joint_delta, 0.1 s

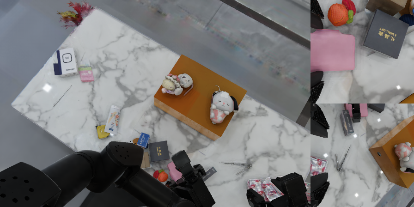R joints -34 -73 55 -123 -55 47 10, 374 -221 200, 28 41 -87, 82 -57 -1, 68. L joints -36 1 -103 -72 129 -66 74, 274 -5 5, 12 26 -96, 90 -45 -1, 75. Camera 185 57 1122, 24 16 -96, 55 -83 0

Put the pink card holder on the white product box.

R500500500500500500500501 L488510490469489483526459
